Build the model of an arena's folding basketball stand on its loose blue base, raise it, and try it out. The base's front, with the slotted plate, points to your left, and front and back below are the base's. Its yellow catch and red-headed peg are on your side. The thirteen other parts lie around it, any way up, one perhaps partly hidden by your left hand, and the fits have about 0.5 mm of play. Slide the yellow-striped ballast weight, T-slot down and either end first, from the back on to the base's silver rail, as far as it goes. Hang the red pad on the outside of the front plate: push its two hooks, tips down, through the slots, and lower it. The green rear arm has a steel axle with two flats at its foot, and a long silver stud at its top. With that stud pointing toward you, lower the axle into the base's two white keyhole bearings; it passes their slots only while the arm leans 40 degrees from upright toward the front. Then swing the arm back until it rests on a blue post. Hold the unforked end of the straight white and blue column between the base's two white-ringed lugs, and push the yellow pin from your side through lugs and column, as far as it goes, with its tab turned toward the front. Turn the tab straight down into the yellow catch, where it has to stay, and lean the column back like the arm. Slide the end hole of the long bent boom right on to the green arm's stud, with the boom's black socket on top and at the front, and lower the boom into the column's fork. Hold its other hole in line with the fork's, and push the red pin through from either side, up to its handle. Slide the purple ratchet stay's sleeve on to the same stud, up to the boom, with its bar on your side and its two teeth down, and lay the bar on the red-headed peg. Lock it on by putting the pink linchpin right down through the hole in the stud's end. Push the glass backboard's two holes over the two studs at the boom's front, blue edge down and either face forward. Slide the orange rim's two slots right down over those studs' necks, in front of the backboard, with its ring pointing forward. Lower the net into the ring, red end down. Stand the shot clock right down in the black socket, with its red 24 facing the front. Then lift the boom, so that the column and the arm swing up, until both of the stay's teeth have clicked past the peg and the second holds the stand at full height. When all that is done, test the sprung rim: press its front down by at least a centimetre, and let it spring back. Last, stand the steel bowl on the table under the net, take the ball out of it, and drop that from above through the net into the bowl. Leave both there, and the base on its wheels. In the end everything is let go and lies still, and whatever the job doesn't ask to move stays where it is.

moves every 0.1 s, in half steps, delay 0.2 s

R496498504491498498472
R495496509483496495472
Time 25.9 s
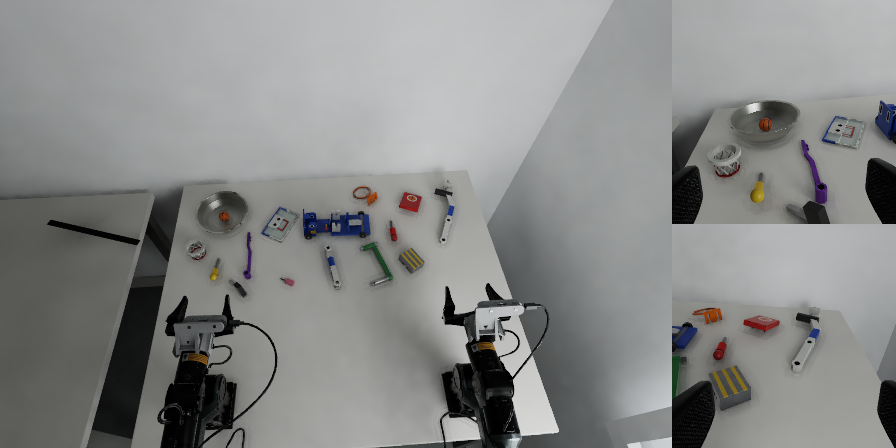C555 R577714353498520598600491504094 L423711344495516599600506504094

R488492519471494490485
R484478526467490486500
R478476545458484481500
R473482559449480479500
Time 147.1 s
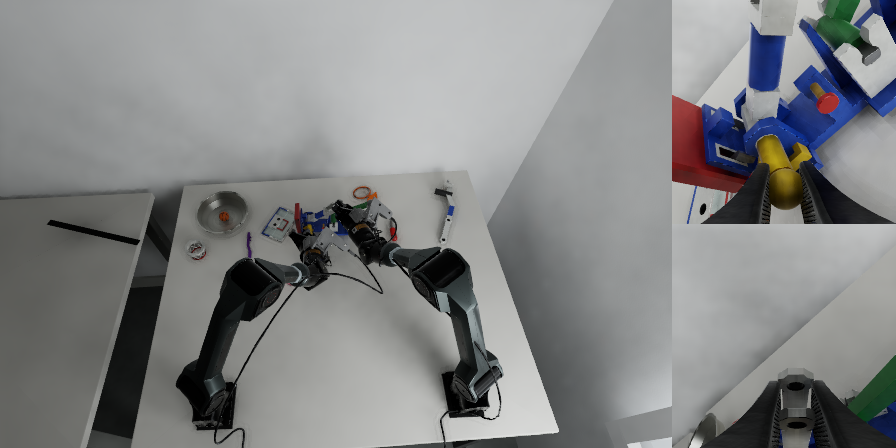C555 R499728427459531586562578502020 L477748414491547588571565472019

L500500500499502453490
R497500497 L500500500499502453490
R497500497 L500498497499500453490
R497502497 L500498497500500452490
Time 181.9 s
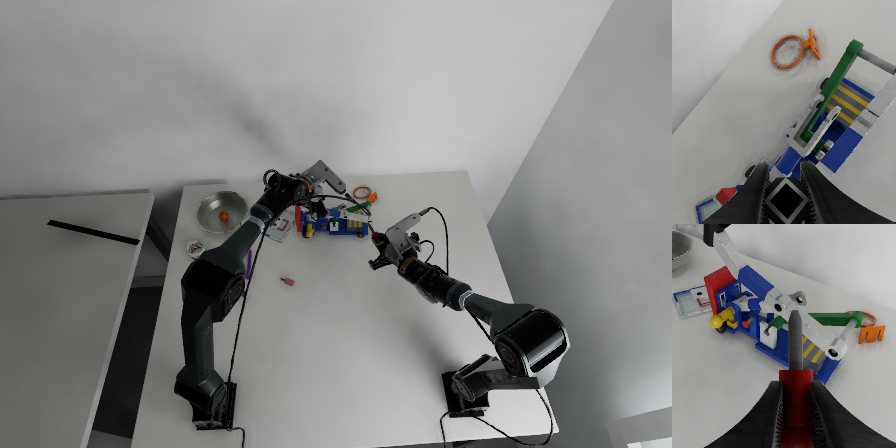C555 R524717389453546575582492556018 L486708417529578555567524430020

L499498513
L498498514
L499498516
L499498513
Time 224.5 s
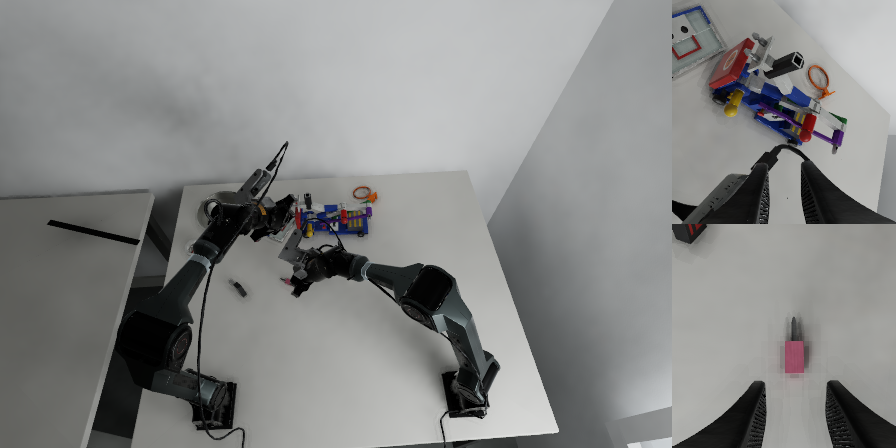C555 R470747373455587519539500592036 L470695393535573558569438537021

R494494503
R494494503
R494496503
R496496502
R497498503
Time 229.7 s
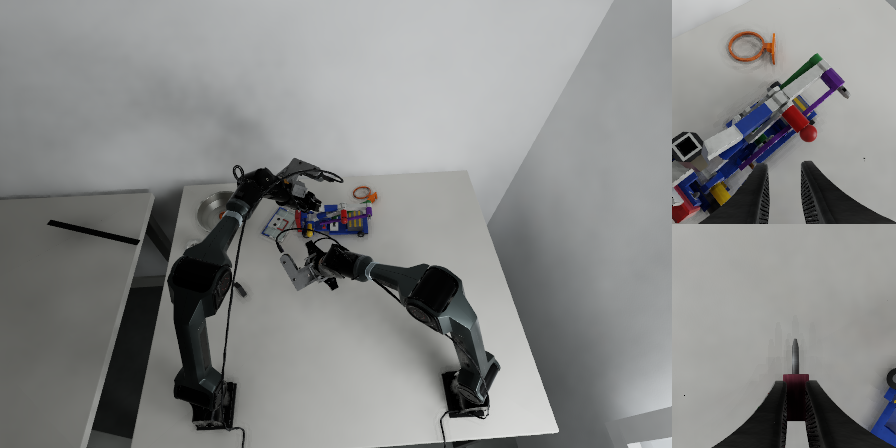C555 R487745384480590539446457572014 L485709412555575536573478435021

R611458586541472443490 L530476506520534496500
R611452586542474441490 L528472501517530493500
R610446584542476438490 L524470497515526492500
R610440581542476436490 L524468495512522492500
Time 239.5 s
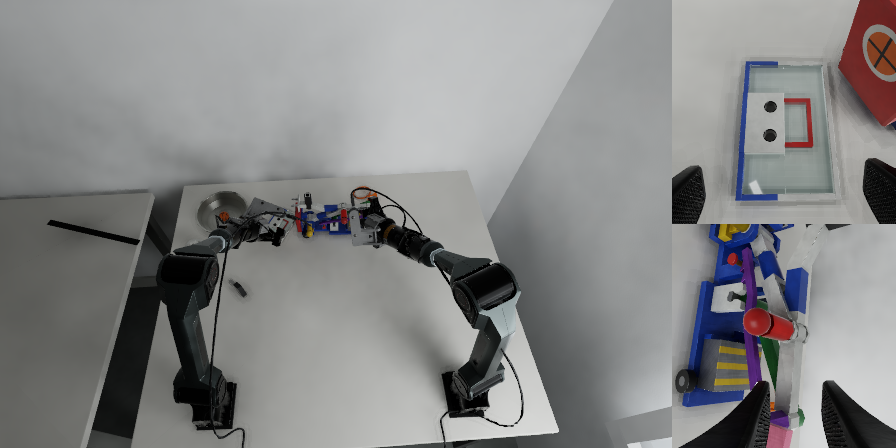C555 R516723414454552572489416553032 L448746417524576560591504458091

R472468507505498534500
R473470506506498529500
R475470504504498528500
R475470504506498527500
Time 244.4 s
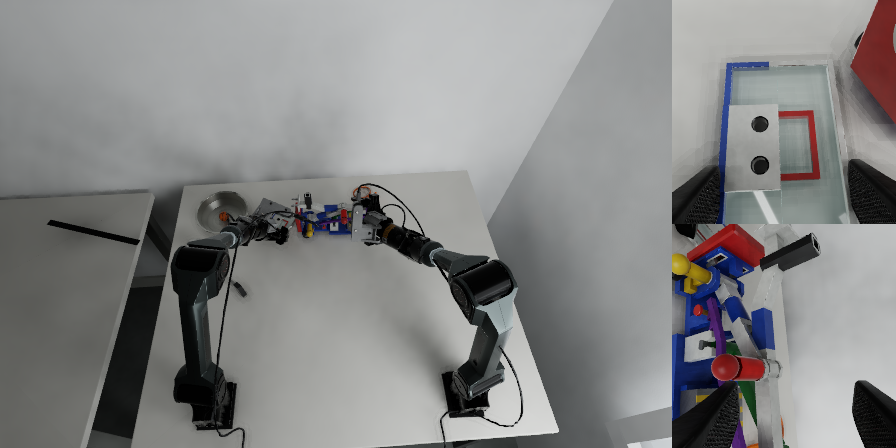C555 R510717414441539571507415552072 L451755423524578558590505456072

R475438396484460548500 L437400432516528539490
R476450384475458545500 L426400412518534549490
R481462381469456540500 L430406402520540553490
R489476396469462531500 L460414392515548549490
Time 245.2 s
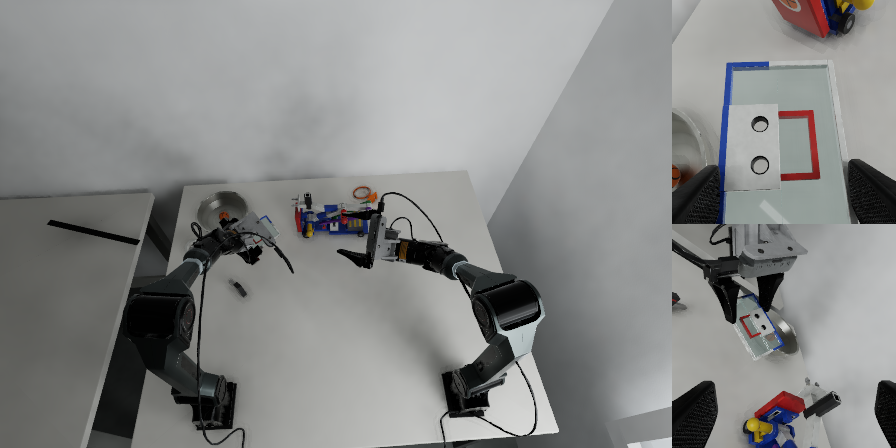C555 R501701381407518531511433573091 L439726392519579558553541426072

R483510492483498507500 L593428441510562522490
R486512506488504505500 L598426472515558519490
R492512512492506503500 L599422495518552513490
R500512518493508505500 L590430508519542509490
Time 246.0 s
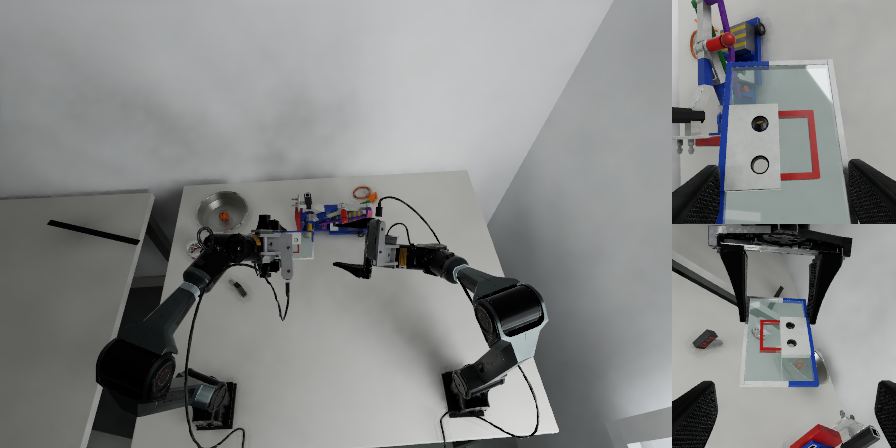C555 R498700375404517523508439578091 L467704376539578549497554416072

R503508511496504502500 L542468513511514502490
R503508506 L529480516510508501490
R501506501 L518492519508502500490
L510498522
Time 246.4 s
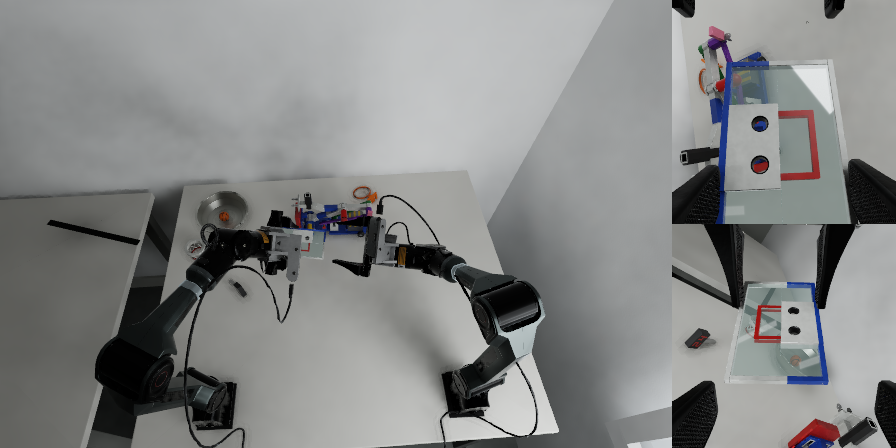C555 R498701377405516525511440579091 L472699375543577548488557419072

L508498524
L508498524
L508498524
L505498521
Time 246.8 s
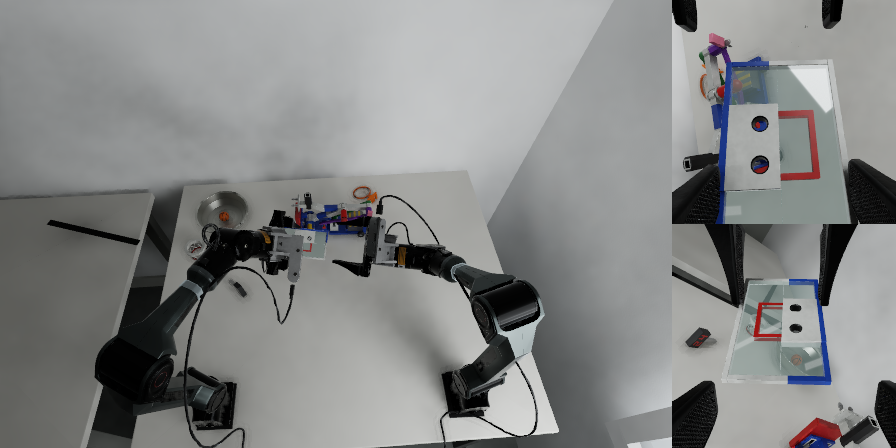C555 R498701377405516525511441580091 L473698375544576548487558420072

L504500517
L503498511
L503498506
hold
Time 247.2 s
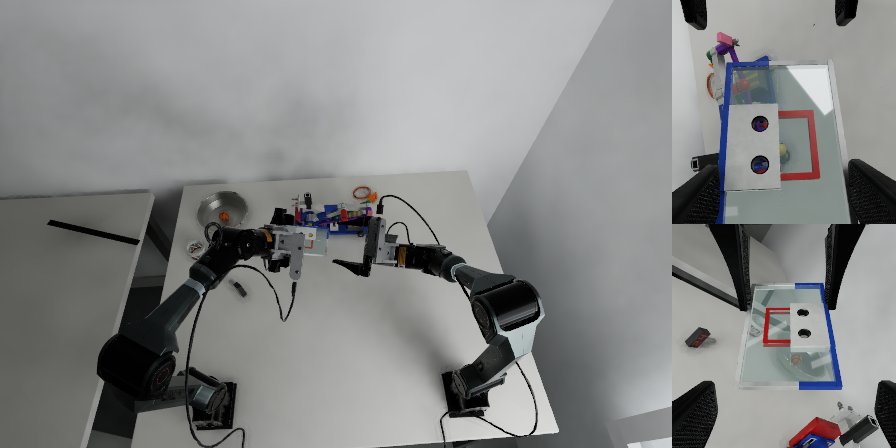C555 R498701377405516525511441580091 L473699377543575550488560421072

hold
hold
hold
R486506504
R474510508503502500500
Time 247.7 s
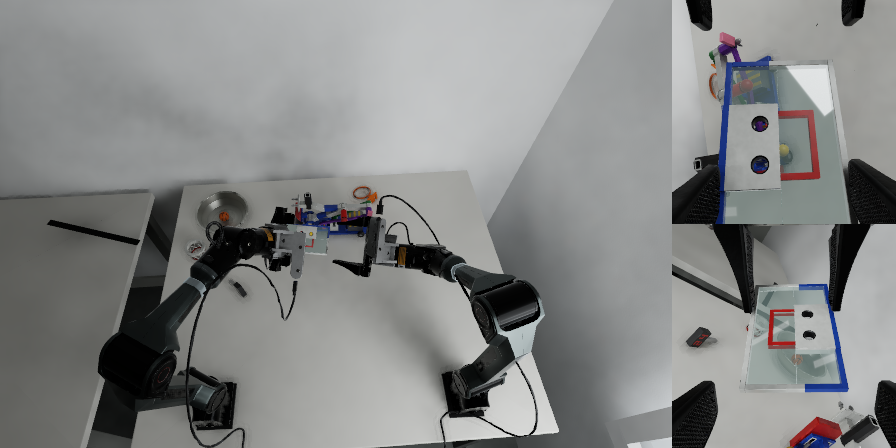C555 R498701377405516525511441580091 L474698378543575550488560421072

R462510512
R457502512
R461494510
R465492509
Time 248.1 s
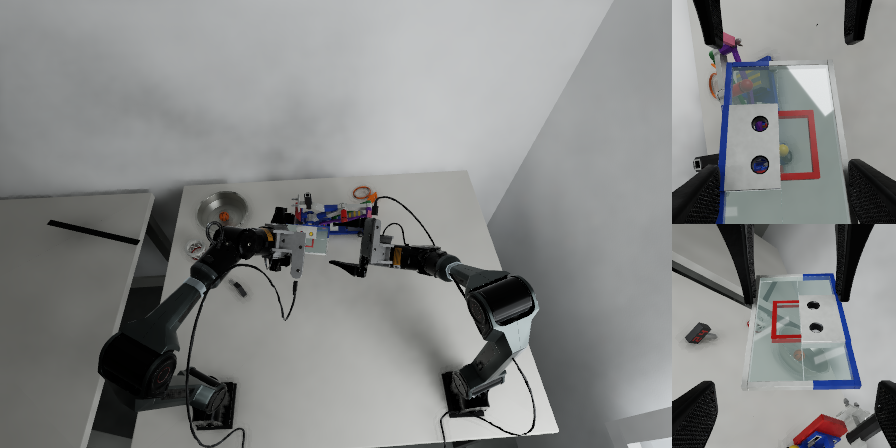C555 R495704379405518526511441580091 L474698378543575550488560421072

R471490506
R475490504
R482488502
R487486499
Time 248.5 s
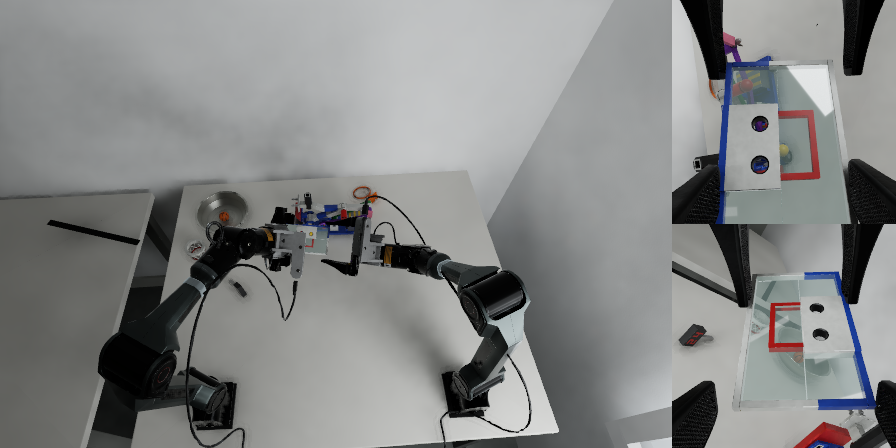C555 R491705380405518527512442580091 L474698378543575550488560421072

R490484499506498503500
R491484498506498503500
R491484498506498503500
R493484496506498503500
R494486497
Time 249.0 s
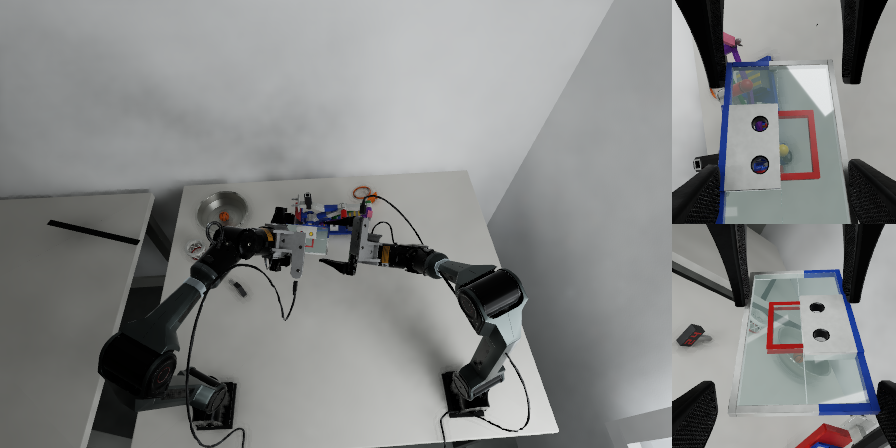C555 R490706380405518527512442580091 L474698378543575550488560421072

R496490496
R497492497
R499492499
R500494500
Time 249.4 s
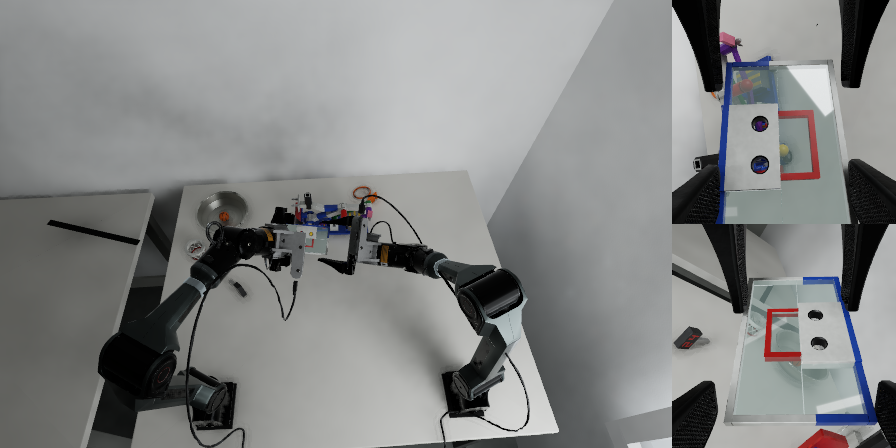C555 R489705380405517527512440579091 L474698378543575550488560421072

R500496500
R501496499
R501496499
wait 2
R500498497500498500460
R499500499499498501460
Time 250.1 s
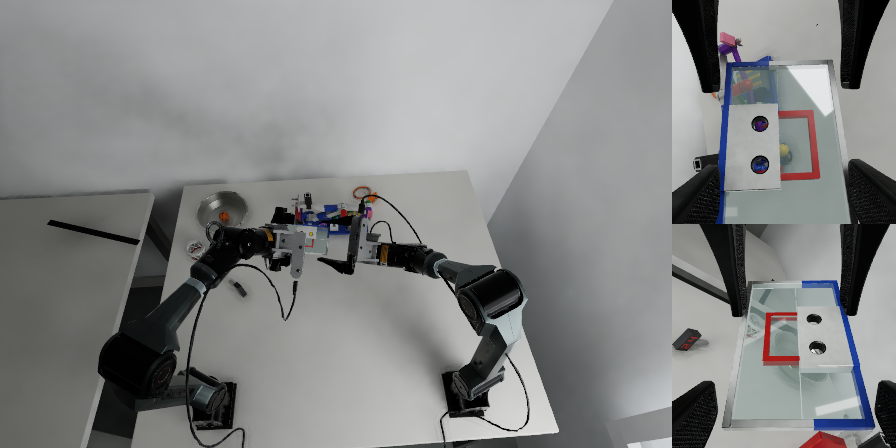C555 R489704380405517527512440579091 L474698378543575550488560421072

R499500499499498501460
R499500499500498500460
R499500499500498500460
R497500497500498500460
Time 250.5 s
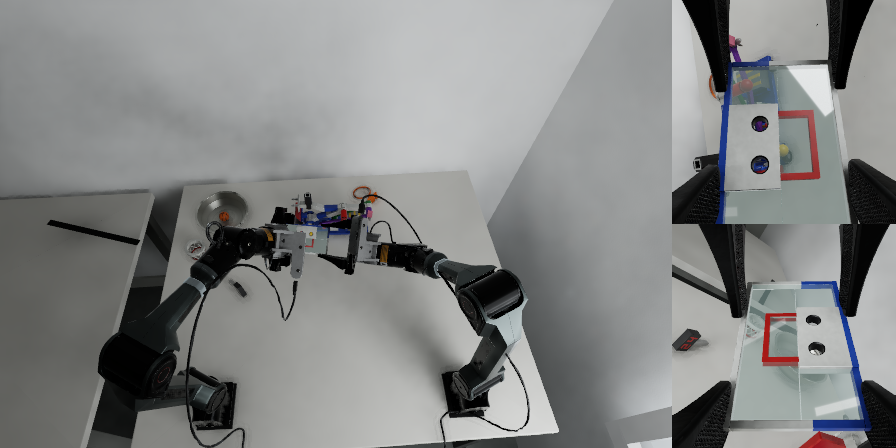C555 R489704380405517527512440579073 L474698378543575550488560421072

hold
hold
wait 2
L500502500499502501514
L499502499499502501514
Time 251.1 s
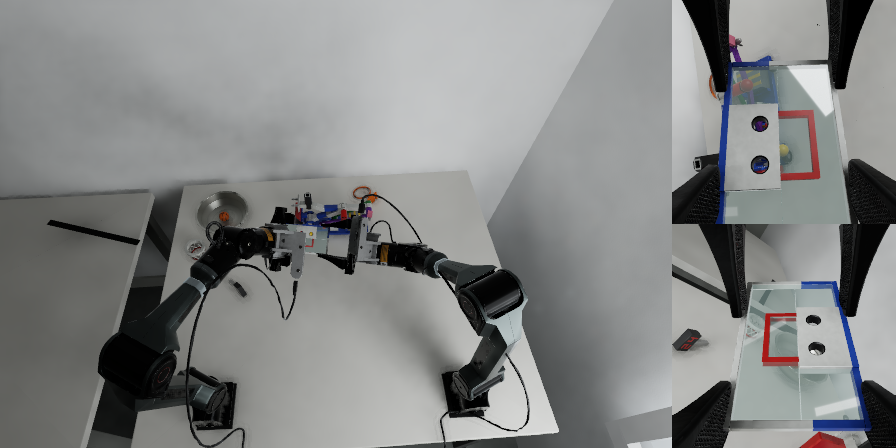C555 R489704380405517526511440579073 L474698378543575550488560421072

L499500499500502500512
L499506499
L497506497
L500506497
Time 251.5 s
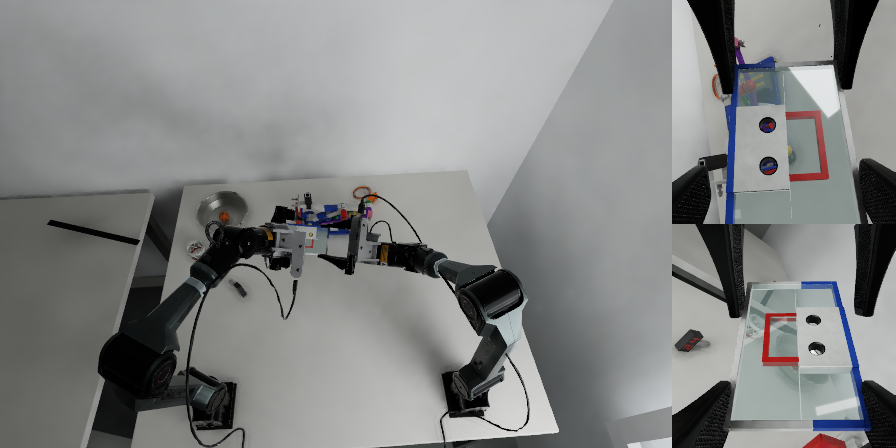C555 R489704380405517526511440579073 L474698378544574550487561422085

L500506497
L498506496
L497506497
L499504499
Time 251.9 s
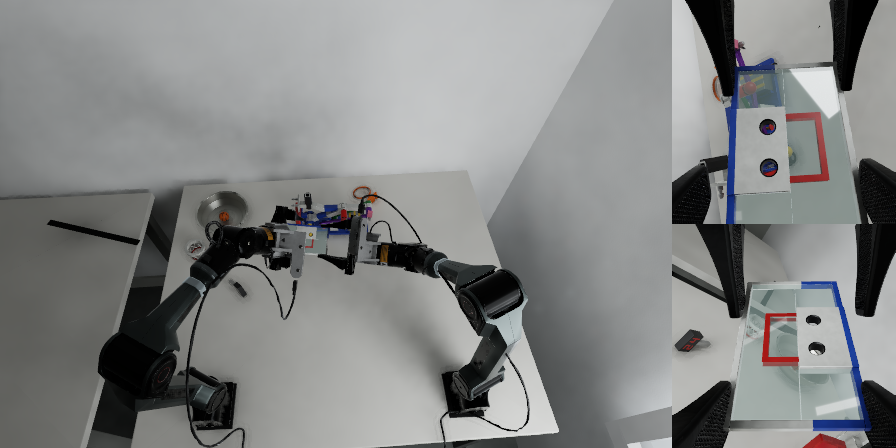C555 R489704380405517526511440579073 L474698378544574550487561421085

hold
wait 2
L491486489
L482468478
L452452484500490500500
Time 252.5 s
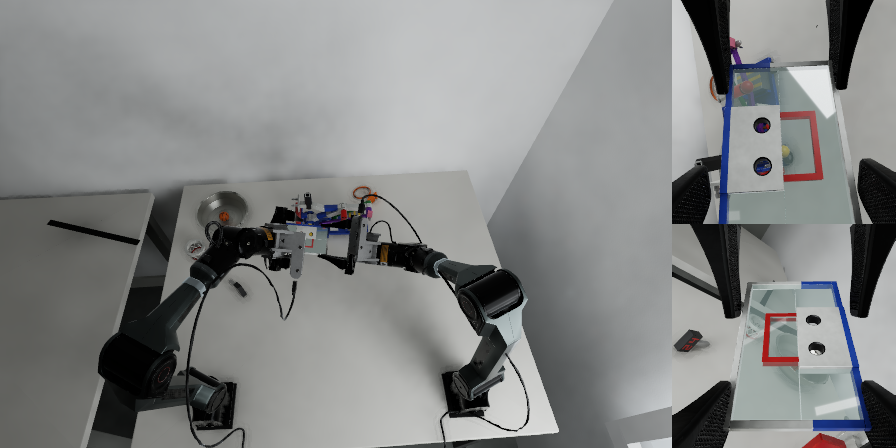C555 R489704380405517526511440579073 L474698377544575549487560421085

L429440495501482499500
R498496509493506505490 L395442529503464494500
R494490516486510509490 L372452552502452491500
R490484526478518515490 L381464578501444484500
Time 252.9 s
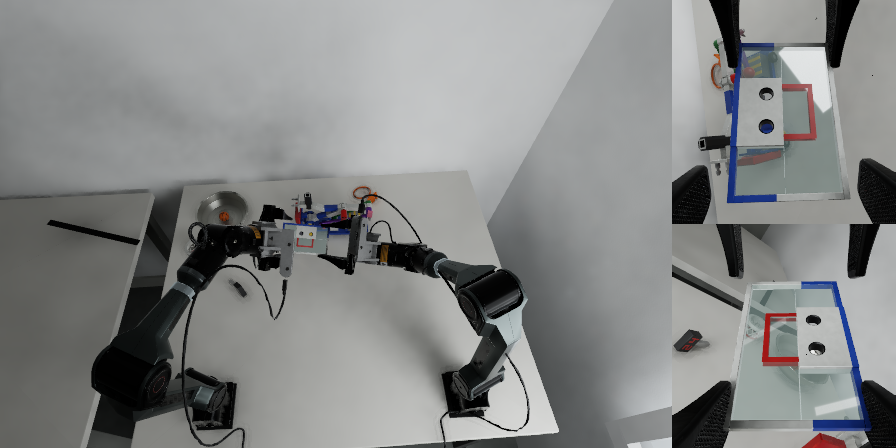C555 R489704380405516526511440579073 L466692376541575551492559419085

R488480535473522518490 L403472593498444479500
R484478545463528526490 L434486594496450475500
R480476552458530532490 L455498592497456473500
R474476552452528538490 L467500578500464476500
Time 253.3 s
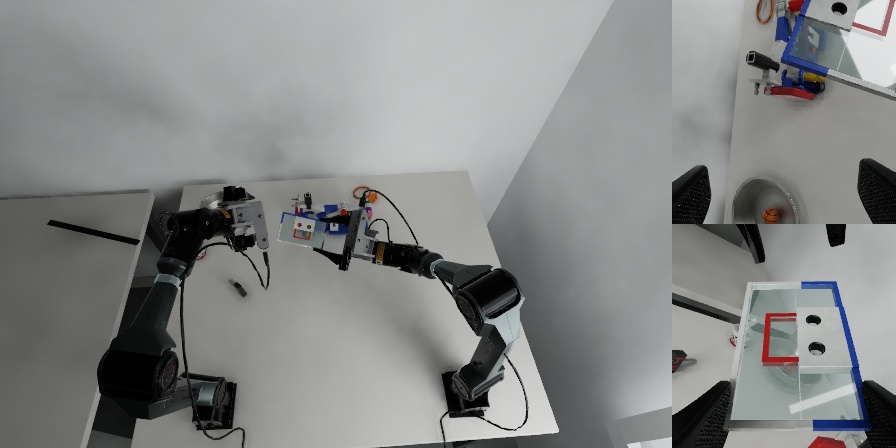C555 R486701384406511533524451584073 L447687388530573561519558421085

R469476553451526539490 L472496569502470480500
R466476547451520542490 L476492556503476484500
R462476542453518543490 L480490549505478486500
R458476535454514545490 L487486532507486490500
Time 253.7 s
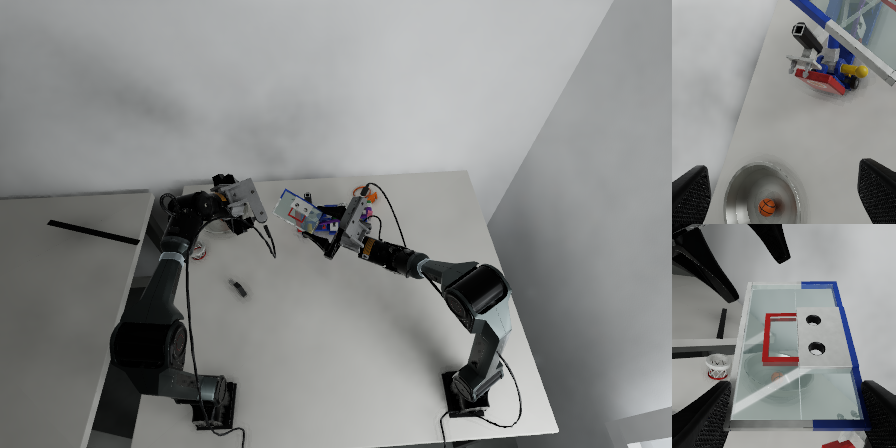C555 R481699392412504547546483587073 L442690399526573564540552425085

R456476531456512546490 L494484519507490493500
R455478526457510548490 L498482511507496495500
R453476522459508549490 L499480507506496497500
R453478517460506547490 L499482507507496498500
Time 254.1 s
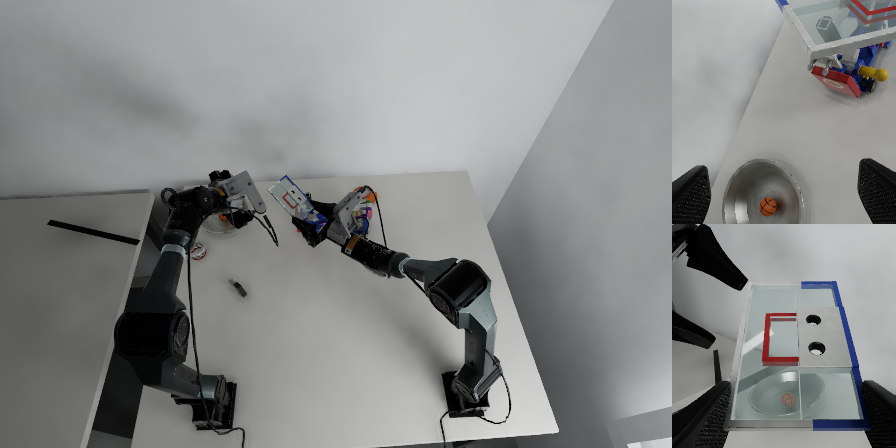C555 R474700400419498559556527578073 L440691403524572565547550427085

R451476512461506549490 L499482507507496498500
R452478508463504550490 L497486506
R451478504463504550490 L497488503
R452480500464502551490 L499490501
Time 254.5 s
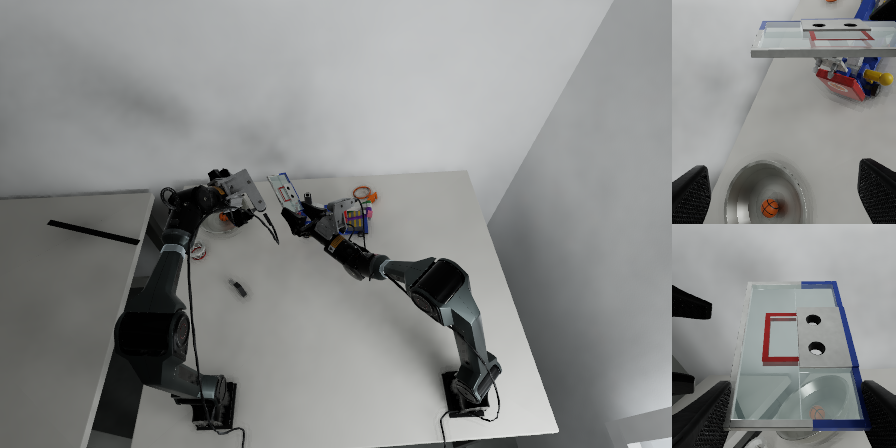C555 R467703405426495568551562560073 L440690404524571566549550429085

R450480498466502550490 L500494500
R453484498467502548490 L500494500
R455488499467504548490
R462494506470504545490
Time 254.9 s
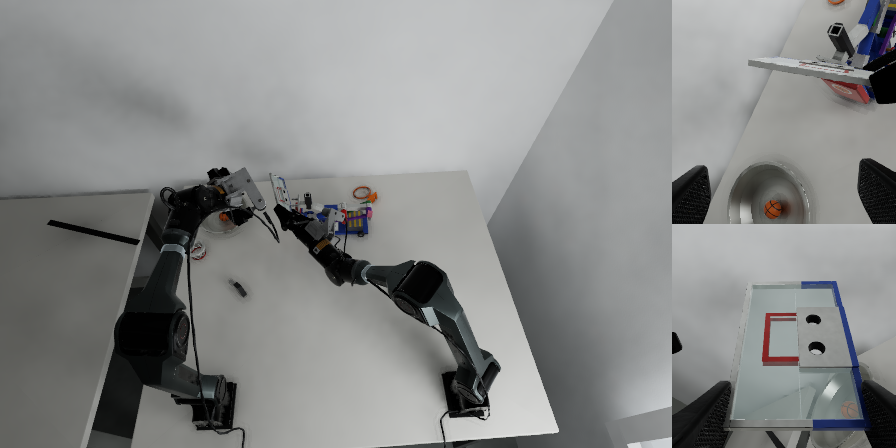C555 R461708407433496574536585537073 L440689405524570567549551429085

R467500510472506542490
R478502521480506534490
R487502529484506526490
R490478518498500514490
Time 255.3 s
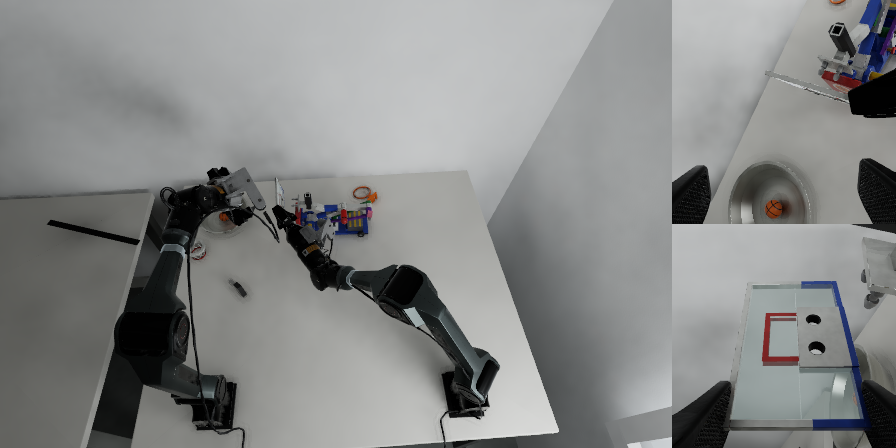C555 R457719411444501583513599507073 L440689405524570567549551430085

R488454505509496508490
R486434498517492502490
R486424495521490500490
R484424494521488500490
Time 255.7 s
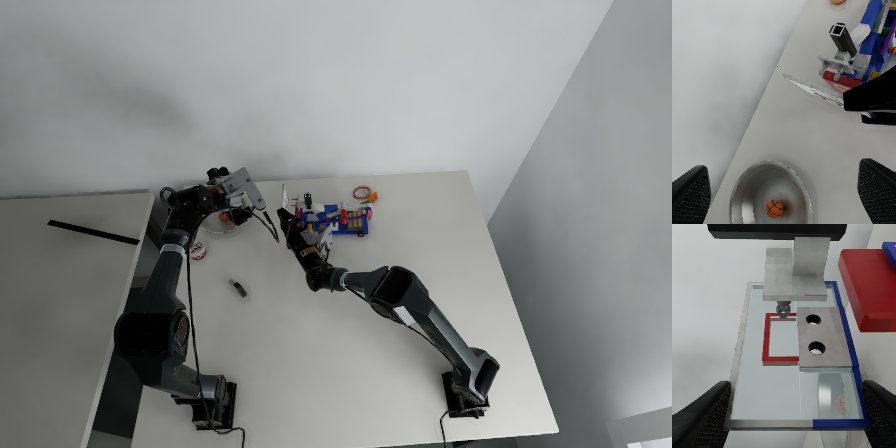C555 R458726414448506585507600497073 L440688405524570568549551430085

R484424494521488500490
R490444505513494504490
R499470516503500508490
R514492515499502507490
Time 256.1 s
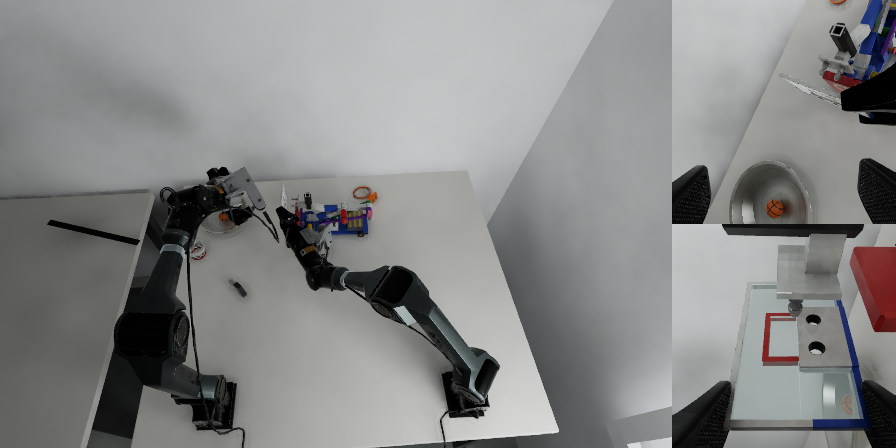C555 R457722414446503584506600500073 L440688405524570568549551430085

R525506511
R519508506
R508502500
R500492494504496498490
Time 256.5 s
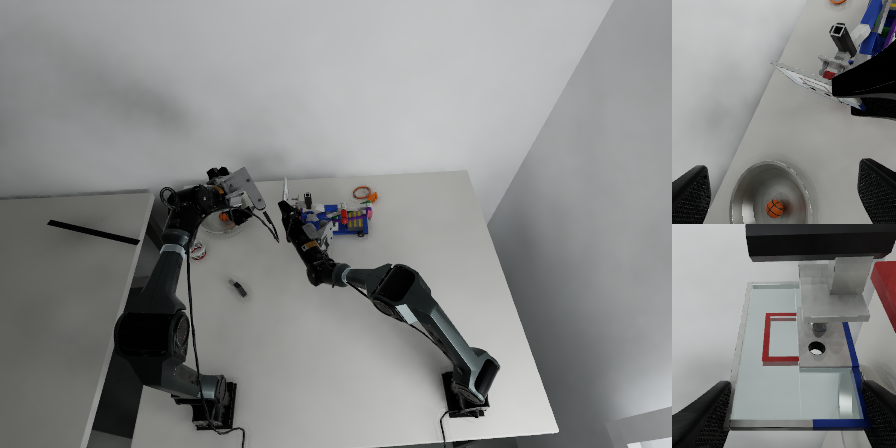C555 R460722417449503586502600497073 L440688405524570568549551430085

R495490493507494498490
R495490493507494498490
R495488493507496498490
R497490494
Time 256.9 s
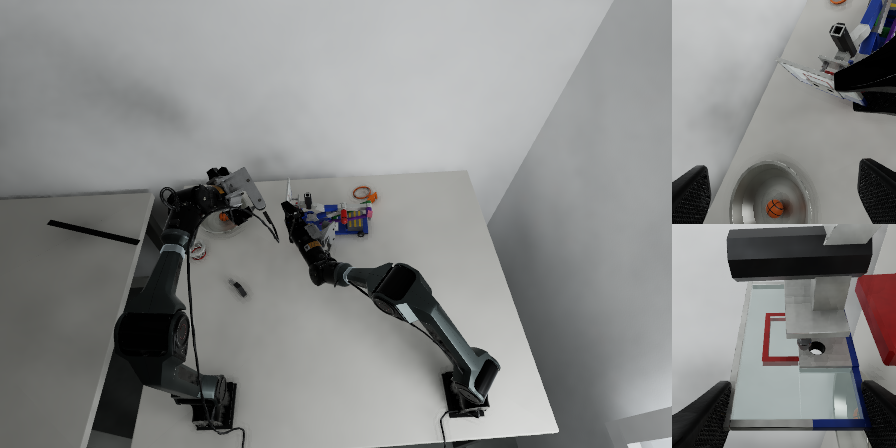C555 R460722417449503586502600497073 L440688405524570568549551430085

R500492497
R500496497
hold
hold
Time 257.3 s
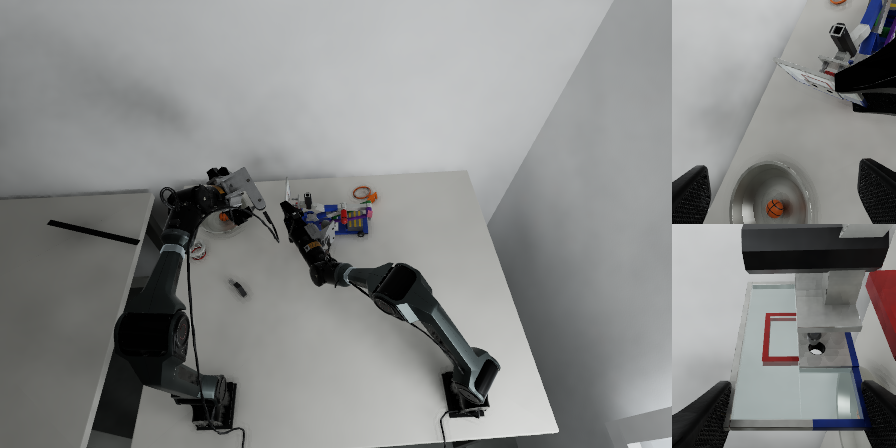C555 R460721417448501585502600500073 L440688405524570568549551430085

hold
R503500500
R504500498499500499490
R507498498
R508498500500500497490
R507500501
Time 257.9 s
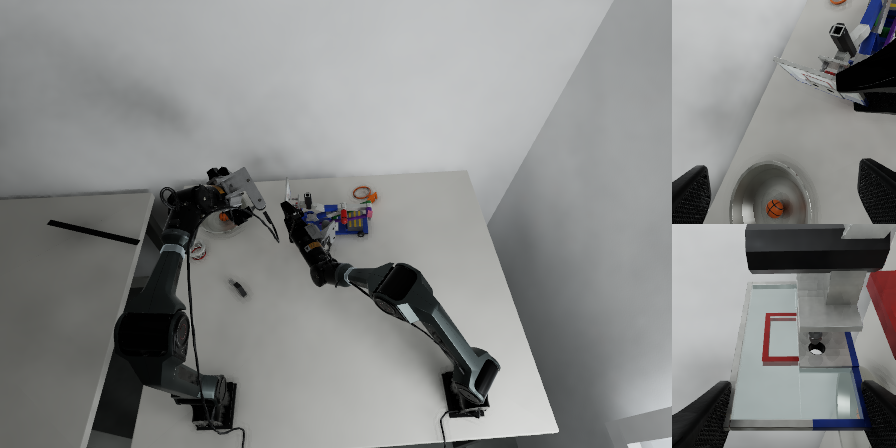C555 R461721416447501585502600500073 L440688405524570568549551430085

R504502501
R503502503
R503502503
R503502503
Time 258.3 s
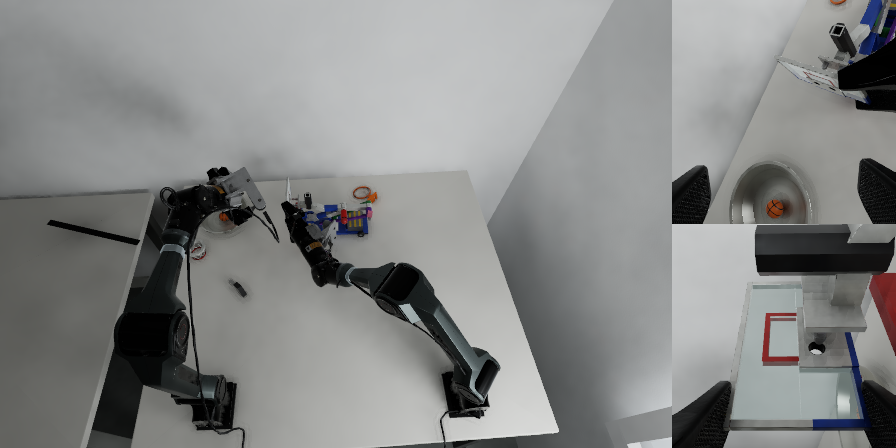C555 R461720416447502585503600500073 L440688405524570568549551430085

R503502503
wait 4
R500504500
R500504500499498499490
R506504500
R510502501
